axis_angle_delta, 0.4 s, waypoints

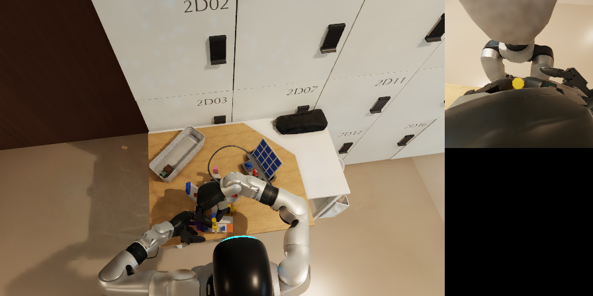R 194 54 213, -64 -13 -75, -17 98 -2, 12, tips -28 74 128, -26 92 123, -56 43 54. L 175 80 149, -44 -90 1, 78 -38 -49, 48, tips 9 55 131, 6 110 134, 43 42 58. Camera -32 39 1115, 47 -3 -88, -7 -100 0

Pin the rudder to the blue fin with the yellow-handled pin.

right position: 0.0 -0.1 -0.7; rotation: 0.77 0.44 0.47 1.2; gripper: 0.0; index: 0.0 0.0 0.0
left position: 0.1 0.3 0.0; rotation: 0.11 0.88 0.47 0.1; gripper: 5.4; thumb: 0.0 0.1 0.0; index: 0.0 -0.1 0.0
